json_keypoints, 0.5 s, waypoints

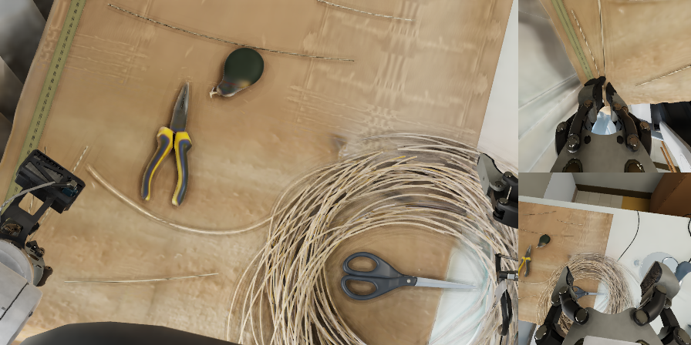R 454 -236 232, 79 14 -59, 18 -98 1, 121. L 255 295 48, 30 17 -94, -30 -92 -26, 1. Camera 187 -11 1060, 22 6 -97, 25 -97 0
{"right": {"points": [358.9, -252.5, 302.8, 441.8, -166.6, 231.5, 466.8, -305.0, 232.3]}, "left": {"points": [218.7, 274.4, 161.0, 251.4, 284.9, 45.5, 257.8, 304.2, 51.0]}}

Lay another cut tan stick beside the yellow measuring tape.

{"left": {"points": [212.0, 278.6, 146.6, 241.0, 297.2, 31.2, 242.6, 316.4, 36.4]}}
